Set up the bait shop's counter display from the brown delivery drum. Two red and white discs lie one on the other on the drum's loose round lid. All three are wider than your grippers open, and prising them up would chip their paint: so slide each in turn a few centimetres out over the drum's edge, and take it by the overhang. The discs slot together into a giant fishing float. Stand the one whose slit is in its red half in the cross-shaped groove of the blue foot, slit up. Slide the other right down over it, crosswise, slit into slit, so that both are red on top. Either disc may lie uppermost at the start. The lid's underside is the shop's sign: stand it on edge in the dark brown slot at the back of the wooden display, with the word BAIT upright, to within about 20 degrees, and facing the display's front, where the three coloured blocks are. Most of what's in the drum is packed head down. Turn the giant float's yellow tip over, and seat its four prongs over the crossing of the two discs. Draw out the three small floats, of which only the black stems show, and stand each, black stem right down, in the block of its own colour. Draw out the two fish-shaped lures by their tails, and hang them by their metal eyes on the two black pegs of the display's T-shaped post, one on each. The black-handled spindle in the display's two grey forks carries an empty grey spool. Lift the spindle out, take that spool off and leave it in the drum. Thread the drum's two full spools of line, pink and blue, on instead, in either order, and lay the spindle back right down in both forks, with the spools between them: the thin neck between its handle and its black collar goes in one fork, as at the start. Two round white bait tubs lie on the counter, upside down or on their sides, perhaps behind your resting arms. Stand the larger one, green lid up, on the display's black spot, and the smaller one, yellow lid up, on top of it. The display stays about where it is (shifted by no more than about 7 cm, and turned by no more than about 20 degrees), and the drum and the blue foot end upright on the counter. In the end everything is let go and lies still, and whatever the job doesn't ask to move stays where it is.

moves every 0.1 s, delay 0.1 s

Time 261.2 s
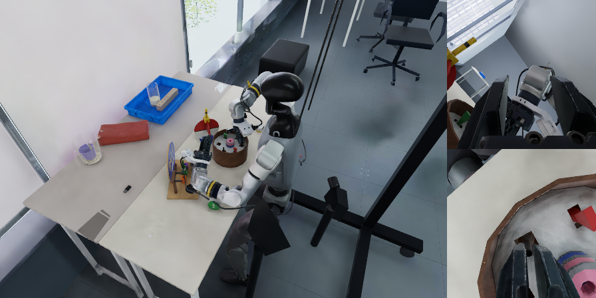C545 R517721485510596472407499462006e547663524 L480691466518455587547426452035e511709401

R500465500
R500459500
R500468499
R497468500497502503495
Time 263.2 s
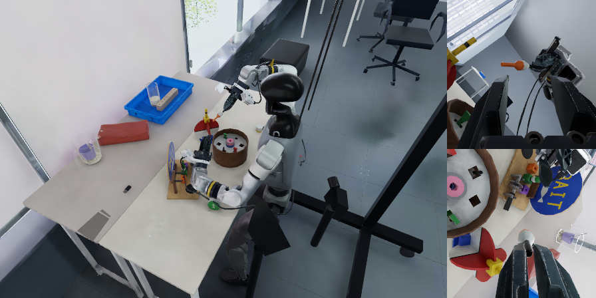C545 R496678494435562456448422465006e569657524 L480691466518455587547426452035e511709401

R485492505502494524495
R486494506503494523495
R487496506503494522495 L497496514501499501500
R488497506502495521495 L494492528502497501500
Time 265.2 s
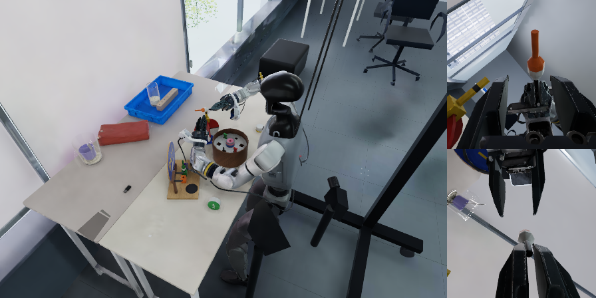C545 R484681499423494437543422455006e563666527 L474685490510449586553429452035e506708421

R495500507503498513495 L503497503
R497498505502500508495 L503498503
R499497505501501504495 L502498503
R499496503 L502498502
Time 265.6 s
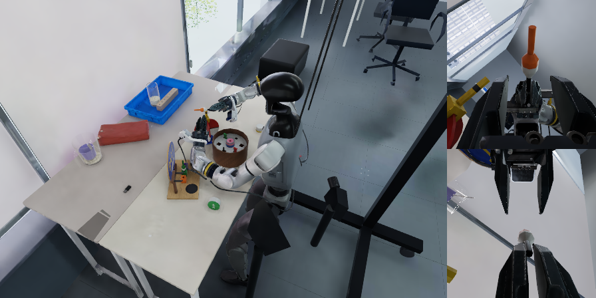C545 R483682500424489436549426455006e561669527 L474684491510450586553430452035e505708421

R499496503 L502498502
R499496503 L502498502
R499496503 L502498502
R500496503 L502498502
R500496502 L502498502
R500496502 L502498502
R499496502 L502499502
R499496502 L502499501
R499496503
R500496502
R500496502
R500496502
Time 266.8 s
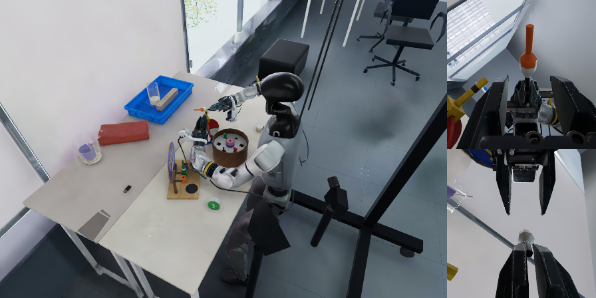C545 R483681500424489436549426454006e561669527 L475684491511450586553430452035e505708422

R499496503
R499497503
R499497503
R500496502
R500496502
R500496502
R499496503
R499496503
R499497502
R500497501
R500497501 L500497506
R500497501 L500493511500500499500
R499497502 L500491515500500497500
R499497502 L499492515500500496500
R499497502 L498491514501500496500
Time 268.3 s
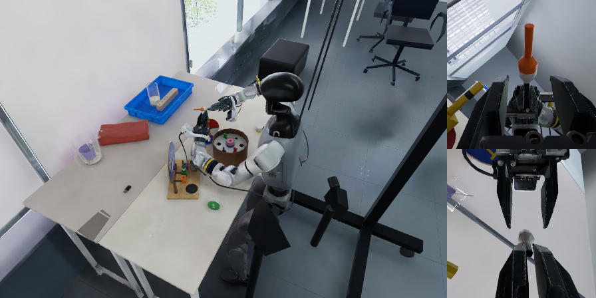C545 R483681500424489436549426454006e561669527 L476680497512450586552430452035e505706425

R500497501 L497490513501500496500
R500497501 L497494508500500496500
R500497501 L497498503
R500497501 L497500500
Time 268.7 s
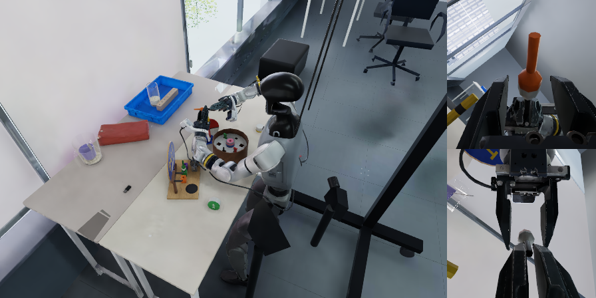C545 R483681500424489436550426454006e561668527 L476679500511450586550428452035e504705427

R500497501 L498500499
R499498500 L498499499
L498499499
L498499499
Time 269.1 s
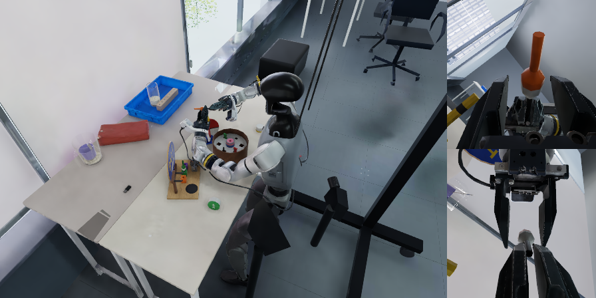C545 R483681500424488436550426454006e561668527 L476679500511450586550428452035e504705427

L498499499
L499499499501500499465
L498499499501500499465
L499499499501500499479
L499500499501500499483
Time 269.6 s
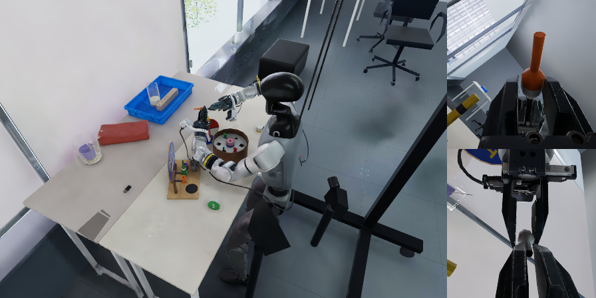C545 R483681500424488436550426454006e561668527 L475679500511450586550428452017e504705427

L499499499501499499483
L499499499501499499483
hold
hold
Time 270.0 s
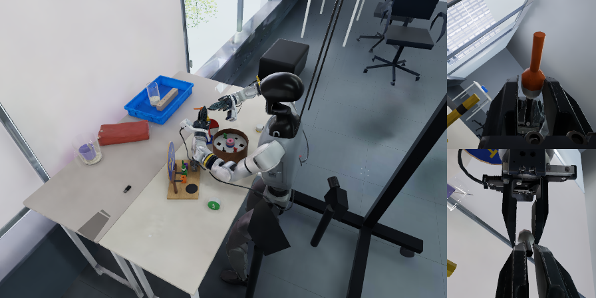C545 R483681500424488436550426454006e561668527 L475679500511451586550428452017e504705427

hold
hold
hold
hold
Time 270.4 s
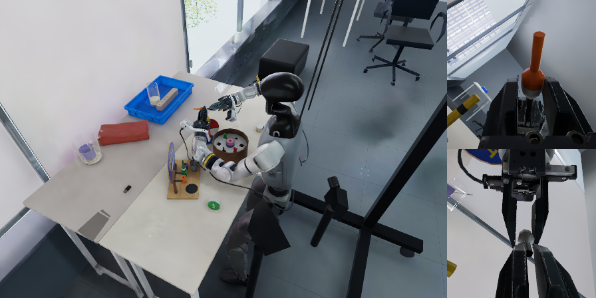C545 R483681500424488436550426454006e561668527 L475679500510450586550428452017e504705427

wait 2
R501499500500500501514
R501499500500500500513
R500500501500500500510
L501503501
L501503501
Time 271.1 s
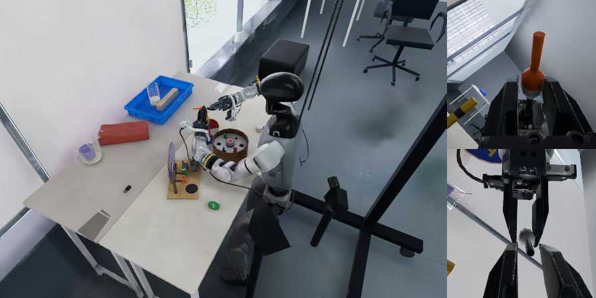C545 R483680500424487436550427454018e561668527 L475678499509448585550428451017e504706427

L501502501
L501503501
L501503501
R504501503 L501503501
R507502506 L501503501
R513503510 L501502501
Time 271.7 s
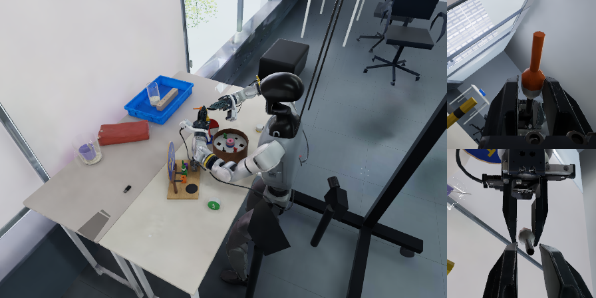C545 R484680501424487436551427455018e562668527 L475678499509448585550428451017e505706427

R516505513 L501502502
R519505515 L503498494497493498490
R520506515 L506494487495485496490
R516507512499501495500 L507485480495481496490
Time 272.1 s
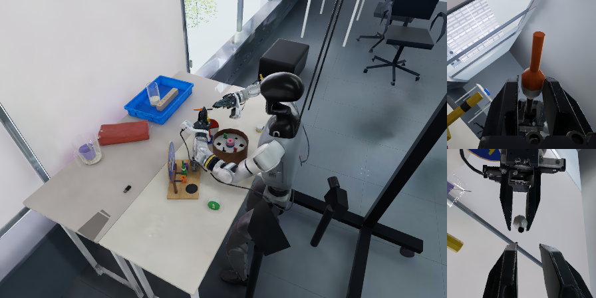C545 R489680506424486436551427455018e565666527 L475681497501454589551424460017e508709425

R511508508496502491500 L506480479493480498490
R507507503493502488500 L504484480491481498490
R504507501491503486500 L504488480489481497490
R503506499491503486500 L503492481488482497490
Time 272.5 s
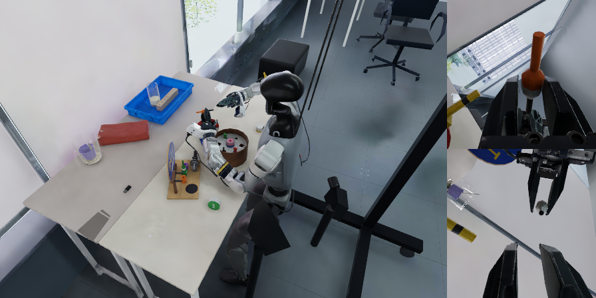C545 R492682508421492439540418459018e568664526 L476676490475467591556418485017e518716421

R503506499492503486500 L503494481487483498490
R503506499492503486500 L501498483485484498490
R502506500491503486500 L500501483484484498490
R502505499491503486500 L498504484483485498490
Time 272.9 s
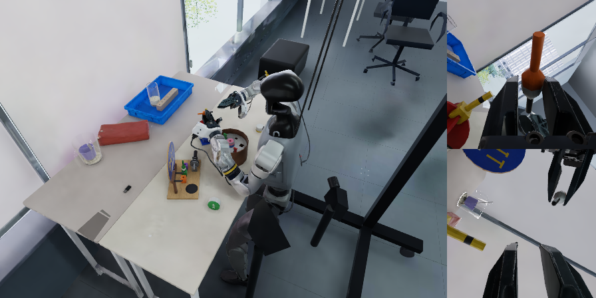C545 R492684507419499442526409466018e570663525 L476675483457484589555417511017e521717420

R502505499491503486500 L497506484482486498490
R503504499491503486500 L496508485481487499490
R503504499491503486500 L497509485481487499490
R503504499491503487500 L495511485480488499490
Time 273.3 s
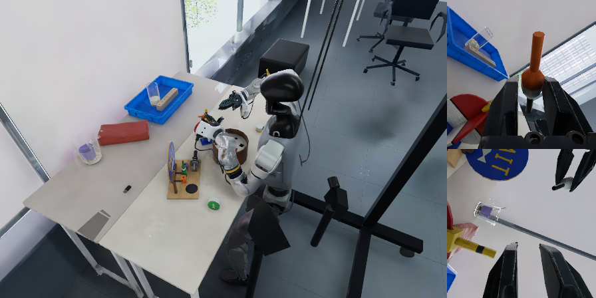C545 R492685507417505444512404474018e570662525 L475677478444501583551422535017e518716419

R503505499491503487500 L495511486480489499490
R503504500492503487500 L494513487479490500490
R503504500492503486500 L493514486479489500490
R502504500491503486500 L492516486478490500490
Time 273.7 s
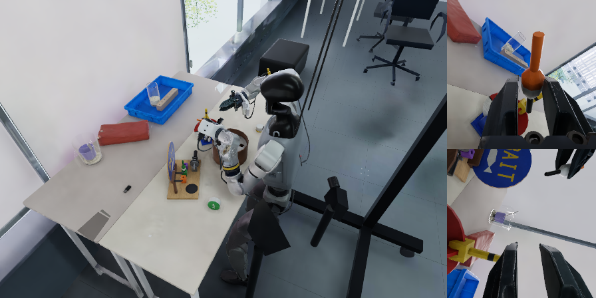C545 R493687506417514445495401484018e571661525 L472680472432520570545436562017e512713418

R502504500491503486500 L492516486478490500490
R502505500491504487500 L491517487477491500490
R503505500491504487500 L490518487477491500490
R503505500491504486500 L488520486477491500490e477475471
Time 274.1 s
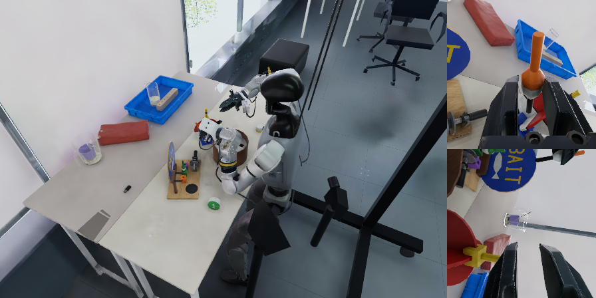C545 R493688506418521447480402493018e571661525 L470684467424535555540457581017e504706412

R503505499491503486500 L488521486477491500490
R503505500490503486500 L487521486478491500490
R503505500490504486500 L488523487479492499490
R503504500490503486500 L486525486480492500490
